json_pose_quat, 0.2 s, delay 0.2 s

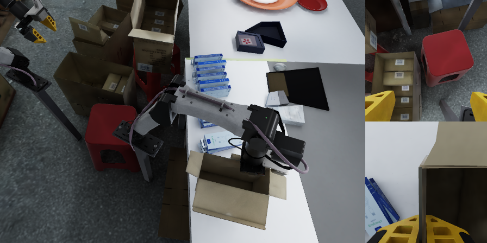R 27 -742 216, 5 -23 -97, -97 -24 0, 2. L 138 184 234, 14 -62 -77, -97 -23 0, 69. Camera -275 -604 865, 46 17 -87, 47 -88 7
{"right": {"position": [0.027, -0.742, 0.216], "rotation": [0.073, 0.782, -0.612, 0.091], "gripper": 0.002}, "left": {"position": [0.138, 0.184, 0.234], "rotation": [0.210, 0.739, -0.583, 0.263], "gripper": 0.069}}

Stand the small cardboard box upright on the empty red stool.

{"right": {"position": [0.027, -0.740, 0.224], "rotation": [0.082, 0.781, -0.612, 0.096], "gripper": 0.001}, "left": {"position": [0.137, 0.184, 0.234]}}
